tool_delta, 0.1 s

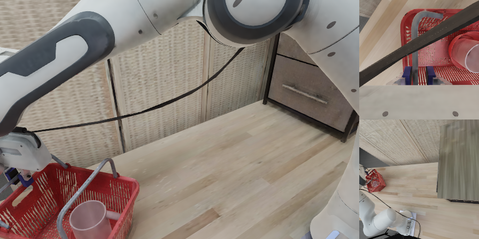R -358 391 385, 7 100 -1, 96 -7 -27, 23. Camera 566, -1 53 85, 100 2 0

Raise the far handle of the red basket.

R498513487499500500499
